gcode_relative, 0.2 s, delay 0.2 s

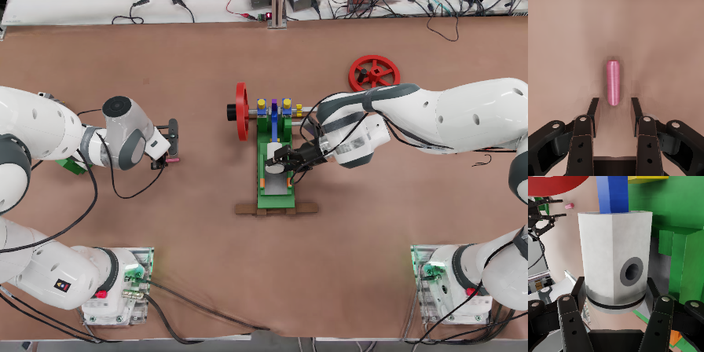R 307 15 108, -8 80 -59, -8 -59 -80, 60. L 374 401 29, 0 0 -100, -100 -9 0, 34. Camera -47 30 1042, 33 2 -94, -1 -100 -3

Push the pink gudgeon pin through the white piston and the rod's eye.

T1 G91 G1 X0.0 Y0.0 Z0.0 A0.0 B0.0 C0.0 S19.4
T2 G91 G1 X0.1 Y0.3 Z0.3 A0.0 B0.0 C0.0 S33.8
